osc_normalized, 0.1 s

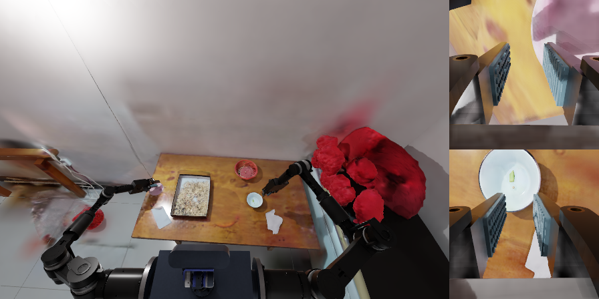R 495 -339 173, 10 20 -97, 25 -95 -18, 24. L 634 438 42, 54 -47 -70, -41 58 -71, 30. Camera -46 -56 1266, 64 -1 -77, 1 -100 2

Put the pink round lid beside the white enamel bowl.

[0.000, 0.000, 0.000, 0.000, 0.000, 0.000, 0.39, 0.001, 0.006, -0.008, 0.000, 0.000, 0.000, 0.28]
